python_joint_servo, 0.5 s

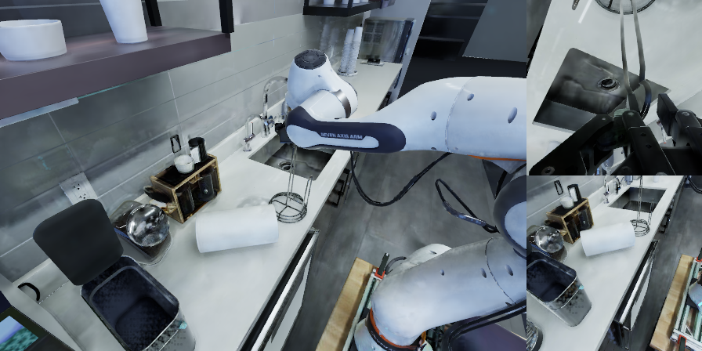R joints -21 -27 0 -130 -21 128 43, 464 -242 338, 28 -41 -87, 83 56 0, 24. Camera 127 423 757, 45 -65 -61, -82 -57 0
arm.servo_j([-0.374, -0.468, 0.000, -2.274, -0.366, 2.229, 0.752])
arm.gripper.move(0.024)

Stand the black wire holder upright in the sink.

arm.servo_j([-0.374, -0.420, -0.042, -2.140, -0.339, 2.166, 0.646])
arm.gripper.move(0.000)
